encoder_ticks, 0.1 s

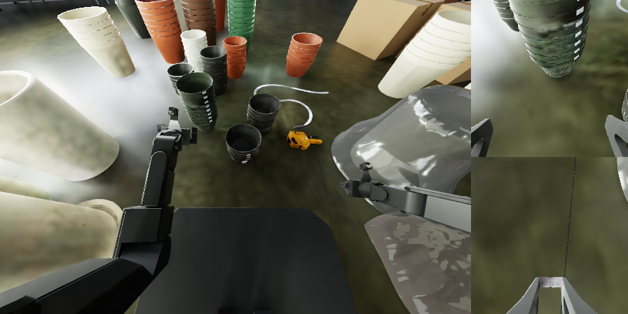R joints -21 71 76 -84 -91 -10 6, 413 -468 179, 47 6 -88, -5 -99 -9, 20. L joints 8 -9 0 96 1 -1 -46, 612 263 330, 85 7 -52, 0 -99 -14, 99. Torso joints 323. Base. Camera 218 24 768, 50 1 -86, 1 -100 -1
1811,2851,2913,1087,1017,1929,2119,20,2134,1945,2051,3146,2063,2033,1530,99,323,0,0,2048

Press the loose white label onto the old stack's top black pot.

1811,2851,2913,1087,1017,1929,2119,15,2134,1945,2051,3146,2063,2033,1530,99,323,-7,7,2039
